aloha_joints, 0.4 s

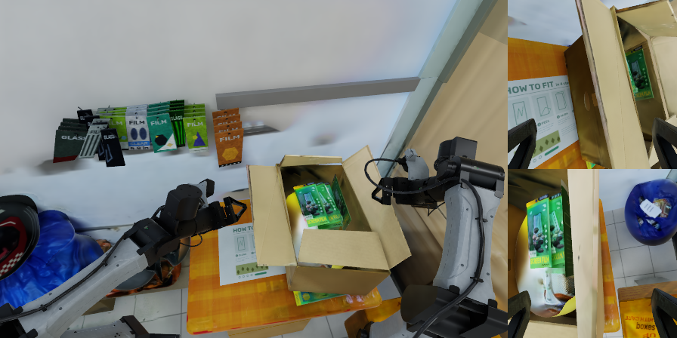R joints -21 92 112 -87 -20 -18, 329 -376 318, 48 19 -86, 6 -98 -18, 98. L joints -36 69 61 -23 8 -49, 298 67 265, 60 -61 -52, -12 -71 69, 98. Camera -91 -9 873, 68 2 -74, 3 -100 1
[-0.627, 1.213, 1.061, -0.400, 0.143, -0.861, 1.00, -0.371, 1.598, 1.959, -1.514, -0.356, -0.310, 1.00]

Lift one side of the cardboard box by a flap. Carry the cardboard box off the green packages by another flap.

[-0.685, 1.247, 1.004, -0.268, 0.104, -0.945, 1.00, -0.385, 1.630, 2.021, -1.529, -0.407, -0.333, 1.00]
